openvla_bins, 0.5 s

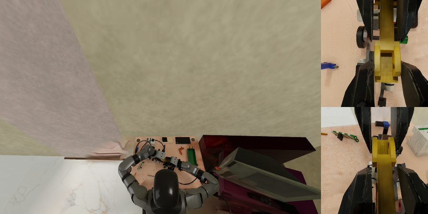R 40 420 991, -89 -6 46, 32 -79 52, 25. L 3 404 991, 52 61 60, -32 79 -52, 24. Camera 1145, 2 -64 -77

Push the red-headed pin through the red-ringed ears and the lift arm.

167 131 111 146 128 108 144 118 120 140 108 133 140 0
